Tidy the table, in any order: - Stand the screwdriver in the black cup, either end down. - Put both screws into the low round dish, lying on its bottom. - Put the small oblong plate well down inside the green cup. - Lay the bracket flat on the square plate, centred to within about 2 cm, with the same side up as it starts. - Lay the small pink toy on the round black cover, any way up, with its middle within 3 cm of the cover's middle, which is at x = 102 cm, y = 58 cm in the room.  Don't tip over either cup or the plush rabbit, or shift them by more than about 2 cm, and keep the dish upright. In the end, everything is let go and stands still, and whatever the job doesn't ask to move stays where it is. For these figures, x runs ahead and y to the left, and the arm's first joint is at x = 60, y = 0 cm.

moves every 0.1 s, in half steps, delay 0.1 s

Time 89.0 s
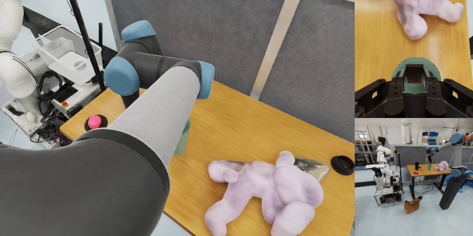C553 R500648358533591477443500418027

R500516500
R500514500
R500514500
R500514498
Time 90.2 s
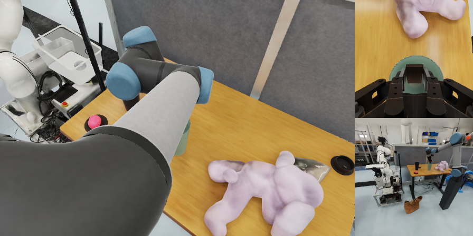C553 R500651358533591477443500418027

R500510500
R500508500
R500506500
R500506498
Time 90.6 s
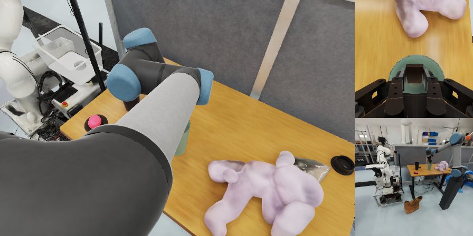C553 R500652358533591477443500418027

R500504498
hold
hold
hold
R500500500500500500514
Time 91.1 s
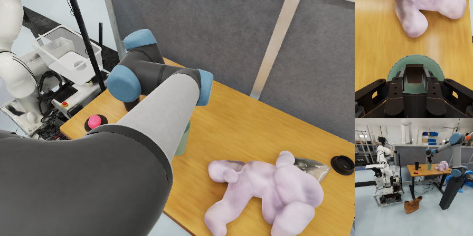C553 R500653358533591477443500418027

R500500500500500500508
R500500500500500500508
hold
hold
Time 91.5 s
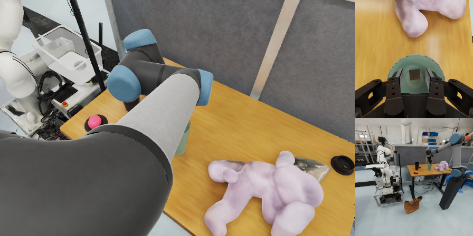C553 R500653358533591477443500418036

hold
hold
hold
hold
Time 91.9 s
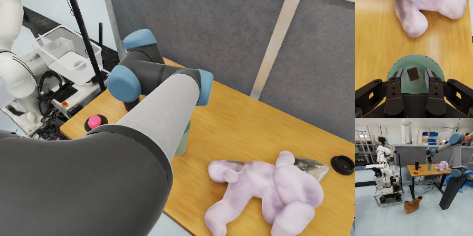C553 R500653358533591477443500418035

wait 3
R500480500
R500460500
R486430503504504504500
R474412505509508510500
R450408509515514513480
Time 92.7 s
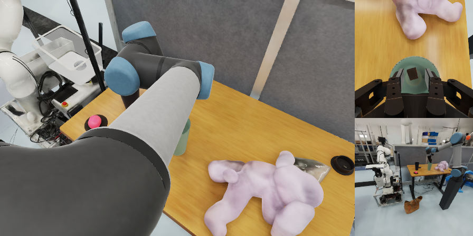C553 R499646358532592477442499418035

R436416509515514515480
R452448507511510509481
R478472505506504506500
R498492502
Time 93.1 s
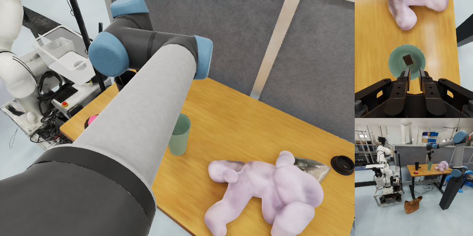C553 R490634359523595481437500423016

R498492502
R500494500
R500494500
R500494500
R498492500
R500492500
R500494500
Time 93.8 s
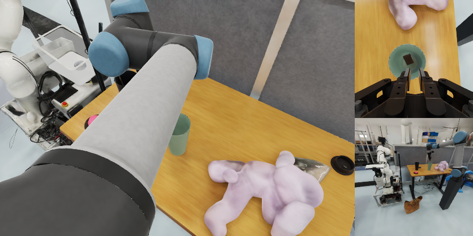C553 R490634359523596482436501423016

R500496500
R498496502
R500496502
R500496502
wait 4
R491520519502502502500
R469578564510510507500
R438656620519520517500
R410718651525526525500
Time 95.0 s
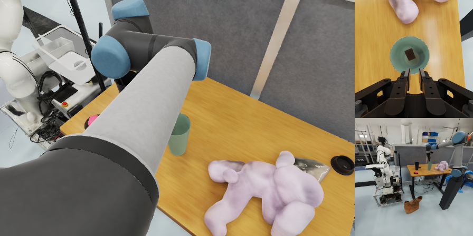C553 R485645369518597487432502426016

R396740646526528529500
R400718614521524527500
R428654570513518519500
R464574530507508510500
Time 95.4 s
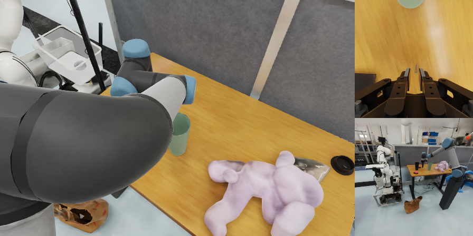C553 R468683391501600499422500438016

R490522507
R498504500
R500504498
R500504498
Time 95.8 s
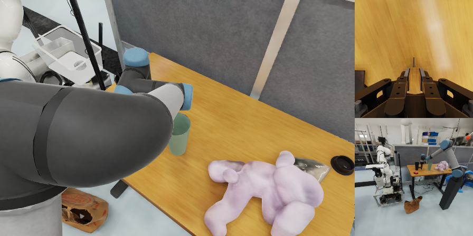C553 R467685392499600500421500439016

R500504498
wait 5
R500504498
R502506498
R502506498
R504506496
R504506496
R504506496
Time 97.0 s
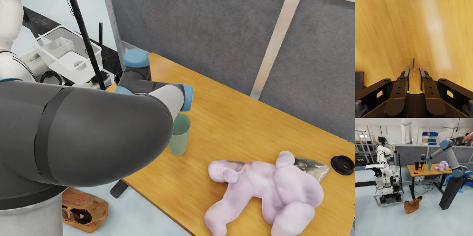C553 R467686392499600500421500439016

R504506498
R504506496
R504506496498502500500
R504506496
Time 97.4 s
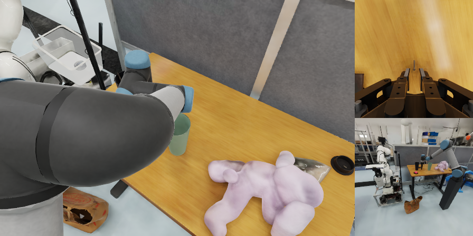C553 R468687391499600500421500439016

R504506496
R506506496
R506506496
R506506498
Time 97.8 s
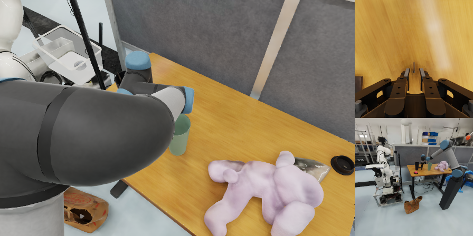C553 R468688390499600500420499439016

R504506498
R504506496500502500500
R504506496
R504504496
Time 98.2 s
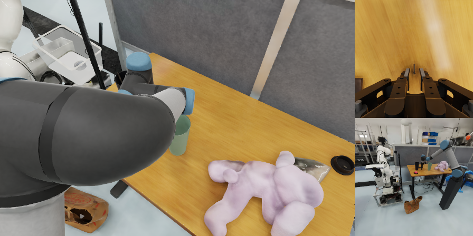C553 R469688390499600500420499440016

R504504498
R502506498
R502506500
R502506500
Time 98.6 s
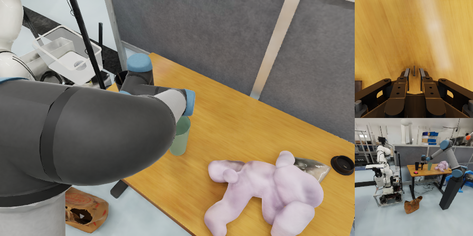C553 R469689390499600500420499440016

R502506500
R502506500
R500506498
R500506498
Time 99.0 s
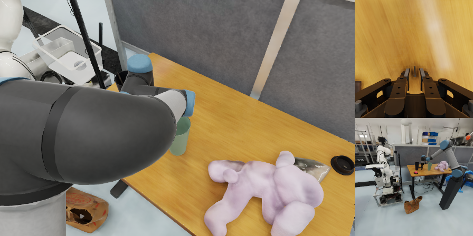C553 R469690390499600500420499440016

R502508498
R502508500
R500500500
hold
R500498500
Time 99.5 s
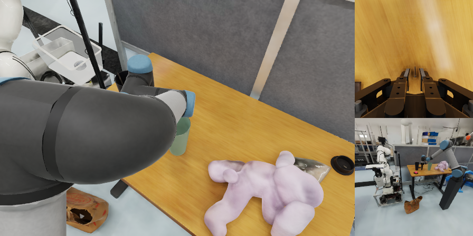C553 R469690390499600500420499440016

hold
R500500500500500500484
R500500500500500500484
R500500500500500500485
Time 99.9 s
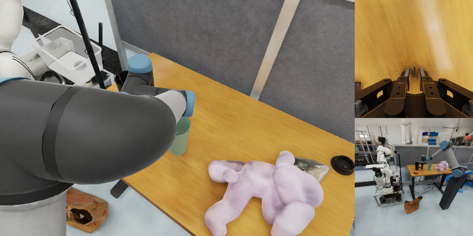C553 R469690390499600500420499440004

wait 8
R500498500
hold
hold
hold
hold
R502480502502502500496
R502460504502506500496
R517426511502516500496
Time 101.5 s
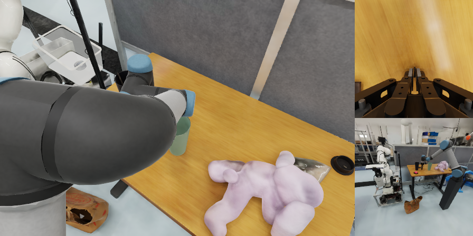C553 R469688390499600500420499441005

R531408516500524500496
R551400525500530500496
R560406529502530500496
R570412532502530500496
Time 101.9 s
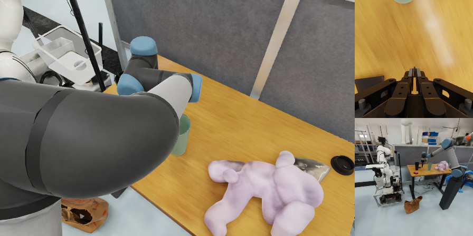C553 R475674393499600499412499453005

R572414534502530500496
R576418536500530500496
R576420536502530498496
R549448523502518498496
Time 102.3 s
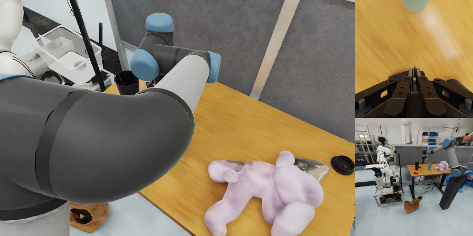C553 R489658399499600500404499472005

R523478511502508500496
hold
hold
hold
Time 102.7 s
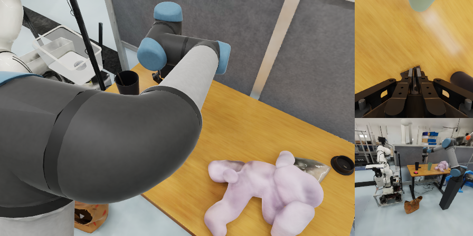C553 R492655401499600501403499475005

hold
R522502503500506498496
R583510508500520498496
R673522511500540500496
R762538502500562500496
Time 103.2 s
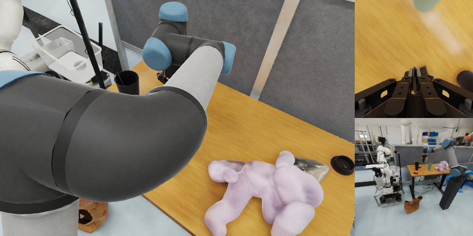C553 R500656401500600501402500482005

R833550476500578500496
R731536473498556500496
R755542446498560502496
R793552408500570502496
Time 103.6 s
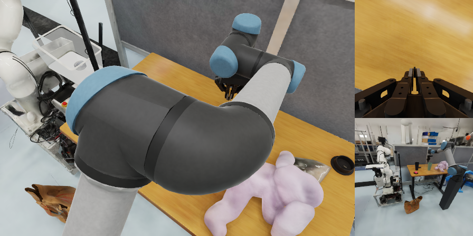C553 R550662398500600500403500523005

R766548415500562500496
R756548384500564500496
R762552354500568500496
R735548365500560500496
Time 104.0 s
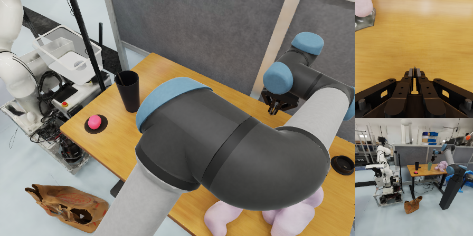C553 R604672377500600501423499564005

R699546359500552500496
R678544354498550502496
R657538369500546502496
R607530398500532502496
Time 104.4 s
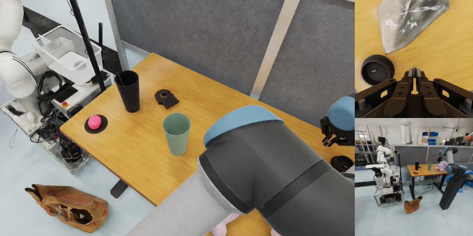C553 R635678354500600501444499583005

R563520435500520500496
R555516443500516500496
R513506485
hold
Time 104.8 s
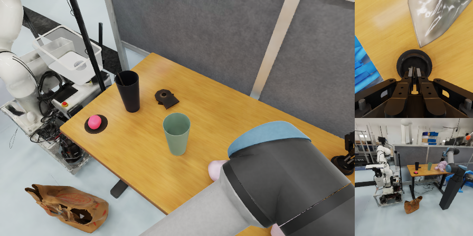C553 R647682342500600501455499589005

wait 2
R498512504
R494522508
R494524508
R496520504
R498516502
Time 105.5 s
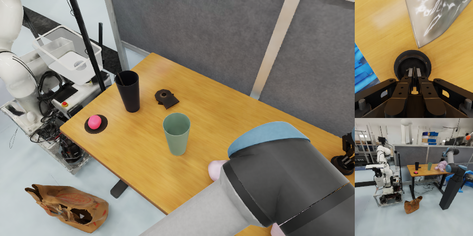C553 R646684343500600501455499589005

R498518500
R498514500
R496512500
R498506500500500500514
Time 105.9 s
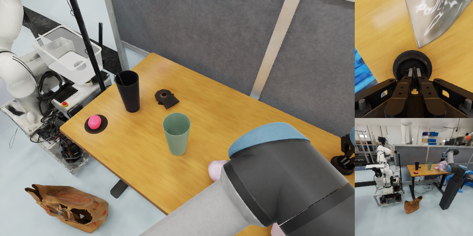C553 R646686343500600501455499589005

R498506500500500500505
R498504500500500500505
R498504500498500500495
hold
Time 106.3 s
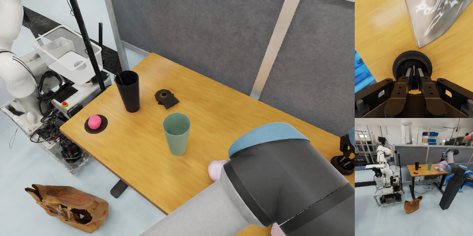C553 R646687343500600501455499589010

hold
hold
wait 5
R498478500
R498456500
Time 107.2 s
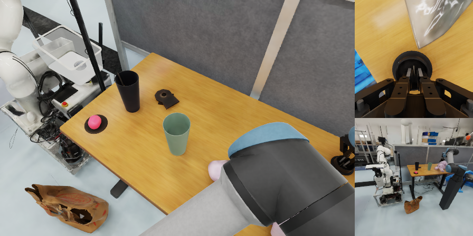C553 R646687343500600500455500589010

R500418500
R502394502
R504376502502500498540
R504374502502500498540
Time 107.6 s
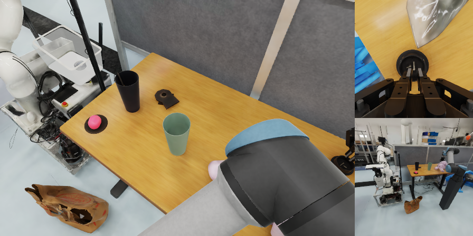C553 R646672343499600500455500589011

R504414502502500498540
R504454502502500498540
R504486500502500498540
R502486500502500498536
